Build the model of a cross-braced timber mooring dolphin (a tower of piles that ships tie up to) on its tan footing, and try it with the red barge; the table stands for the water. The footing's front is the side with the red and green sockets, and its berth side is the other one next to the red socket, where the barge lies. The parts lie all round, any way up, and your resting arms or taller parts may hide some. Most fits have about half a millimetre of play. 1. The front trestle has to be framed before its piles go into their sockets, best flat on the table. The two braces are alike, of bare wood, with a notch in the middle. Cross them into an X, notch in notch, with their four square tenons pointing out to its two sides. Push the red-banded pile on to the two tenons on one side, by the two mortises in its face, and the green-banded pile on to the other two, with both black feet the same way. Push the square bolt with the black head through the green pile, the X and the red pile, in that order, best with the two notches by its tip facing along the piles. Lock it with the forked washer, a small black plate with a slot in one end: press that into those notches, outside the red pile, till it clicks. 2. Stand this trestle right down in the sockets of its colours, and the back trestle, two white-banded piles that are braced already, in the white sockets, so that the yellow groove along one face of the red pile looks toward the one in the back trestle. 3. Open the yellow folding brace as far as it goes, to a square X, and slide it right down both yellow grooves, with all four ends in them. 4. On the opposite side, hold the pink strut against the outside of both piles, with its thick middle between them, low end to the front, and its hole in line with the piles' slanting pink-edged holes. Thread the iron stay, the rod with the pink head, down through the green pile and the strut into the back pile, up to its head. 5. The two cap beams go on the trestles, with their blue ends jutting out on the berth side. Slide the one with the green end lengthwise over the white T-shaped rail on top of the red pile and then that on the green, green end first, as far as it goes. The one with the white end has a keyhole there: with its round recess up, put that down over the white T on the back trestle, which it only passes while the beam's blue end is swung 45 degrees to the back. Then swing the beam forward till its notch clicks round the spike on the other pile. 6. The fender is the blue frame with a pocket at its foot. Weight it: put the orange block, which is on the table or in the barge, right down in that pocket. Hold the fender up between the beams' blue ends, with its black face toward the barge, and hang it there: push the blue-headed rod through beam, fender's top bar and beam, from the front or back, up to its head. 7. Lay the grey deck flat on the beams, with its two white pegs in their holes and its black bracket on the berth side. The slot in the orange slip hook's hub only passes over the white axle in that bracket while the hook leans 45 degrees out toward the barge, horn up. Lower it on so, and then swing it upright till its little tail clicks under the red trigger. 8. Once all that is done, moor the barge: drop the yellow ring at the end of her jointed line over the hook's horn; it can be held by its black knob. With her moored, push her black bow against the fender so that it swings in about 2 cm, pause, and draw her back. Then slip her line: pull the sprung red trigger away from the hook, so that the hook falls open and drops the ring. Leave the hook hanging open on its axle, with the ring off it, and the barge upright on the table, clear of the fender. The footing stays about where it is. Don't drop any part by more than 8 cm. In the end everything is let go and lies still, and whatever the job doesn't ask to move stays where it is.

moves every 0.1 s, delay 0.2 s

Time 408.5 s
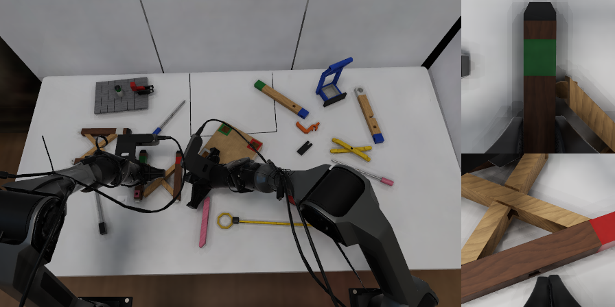C564 R469713335434571523535501594000 L439713337502596529600498500018

L498502495497500502490
L498503495497500502490
L497503496497500501490
L497502496497500501490
L497502496497500502514
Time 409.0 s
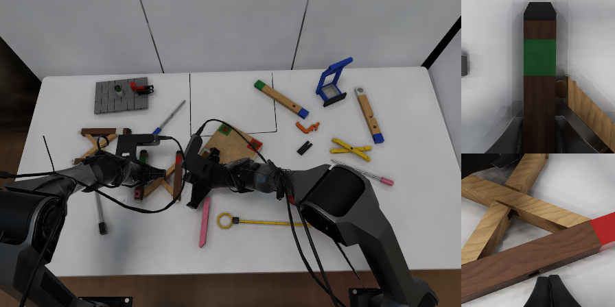C564 R469713335434571523535501594000 L440713337502596529600498500018

L497503495497500502500
L497502495497500502500
L496499498499500501491
L496499498499500501491
L497499499499500501495
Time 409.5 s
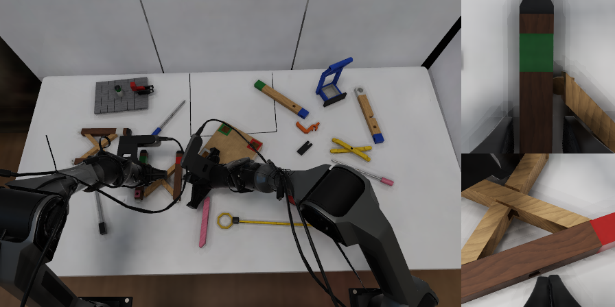C564 R469713335434571523535501594000 L440714336502596528600498500026

L497499499
L497499500
L498499500
L501498502
L504497503
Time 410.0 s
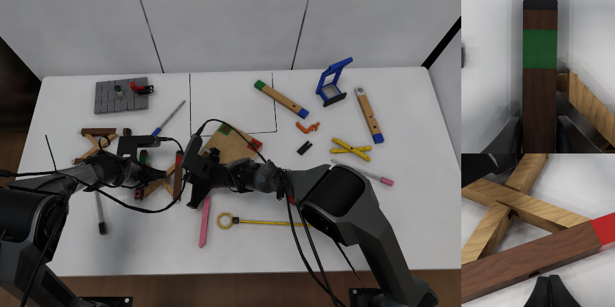C564 R469713335434571523535501594000 L440714336501596527600498501022

L505497503
L507498504
L509498504
L510498505
L510498505
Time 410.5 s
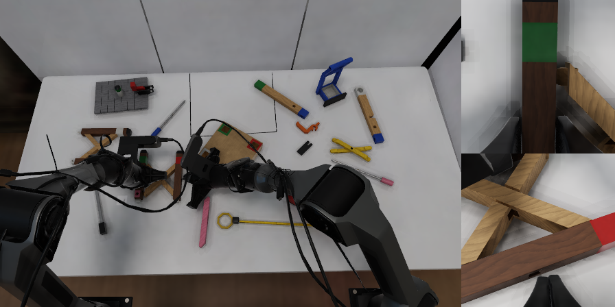C564 R469713335434571523535501594000 L440714335500597525600499501022

L511498505
L512498505503501499500
L512498505503501499500
L509498505
L508498505
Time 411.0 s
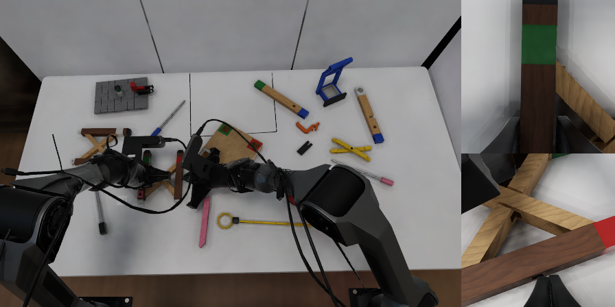C564 R469713335434572523535501594000 L442714335500597525600500501022

L508498505
L508498505
L508498505
L508498505
L507498504
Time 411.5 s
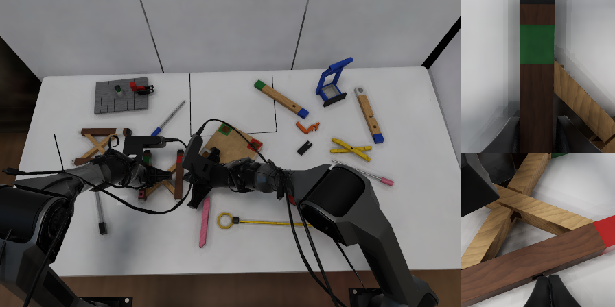C564 R469713335434572523535501594000 L443714335499597525600500501022

L506498504
L506498504
L505498504
L505498504
L505498504
R499499498 L504498503
R499499498 L504498503
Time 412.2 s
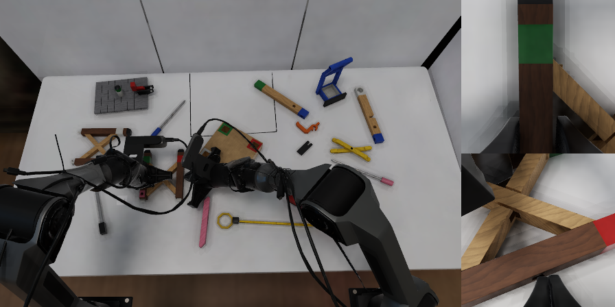C564 R470713336435572524535501594000 L443714335500597525600500501022

R499499498 L504498503
R499499498 L502499501501500500500
R499499498 L500500500500500500500
R499499498
R498499498
R499499498 L498490497
R499499498 L495481495499499500500
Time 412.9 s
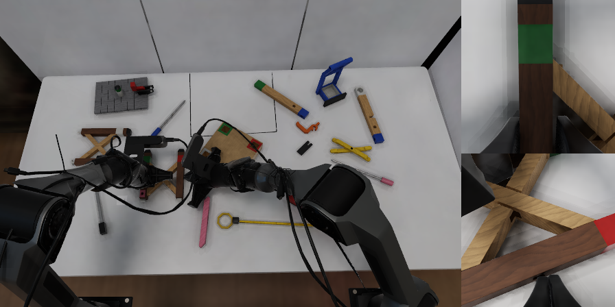C564 R470713336435572524535501594000 L443714335499597526600500501022

R498499499 L496470492
L497463489500499500500
L497472492
R500499502 L497485495
R501499502 L496494497
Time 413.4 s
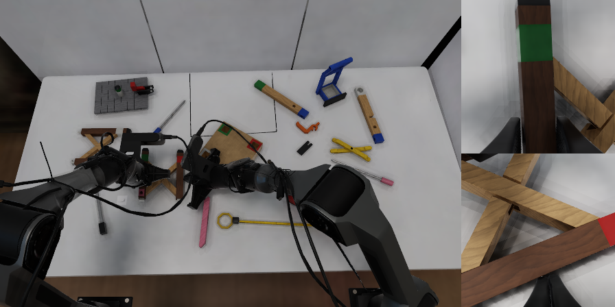C564 R469713335434572523534501594000 L444705333500596527600500499022

R501499502 L495497497
R501499502 L495497497
R501499502 L495497497
R501499502 L496497498
R501500502 L496499498
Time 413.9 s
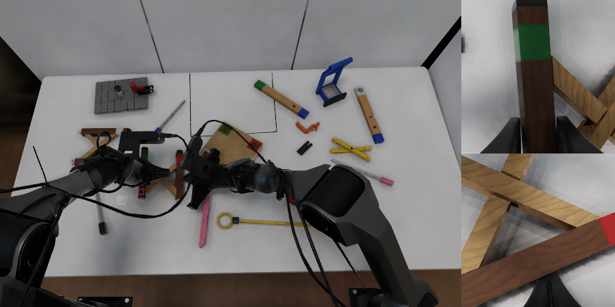C564 R469713335434572523534502594000 L444704333500596526600500500022

R501500502 L496499499
R501500502 L497500500
R501500502 L497500500
R502500502 L498500500
R502500502
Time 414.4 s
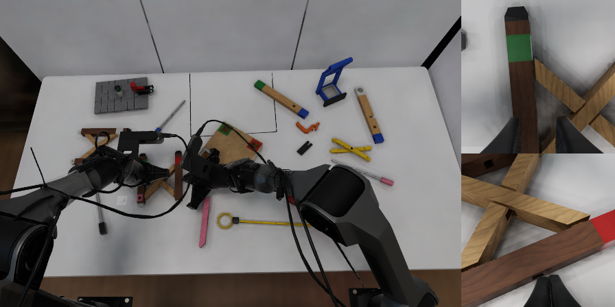C564 R469713335434571523534502594000 L443703332500597526600500500022

R502501502
R502501502
R502501501
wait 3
L493496490497499501522
L486492481494497501522
L474487469490494502511
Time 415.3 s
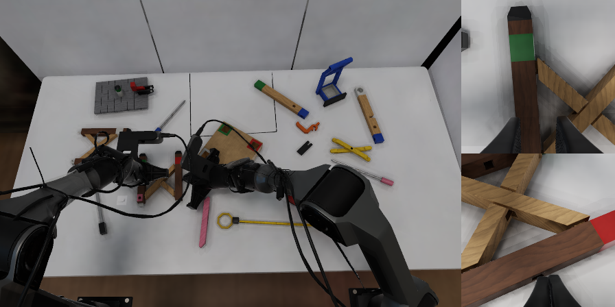C564 R469713335434571523534502594000 L443703332500597526600500501032

L467485460487491501500
L460484449484488500500
L457484442483485498500
L459492440483483496500
L462499441483482494500
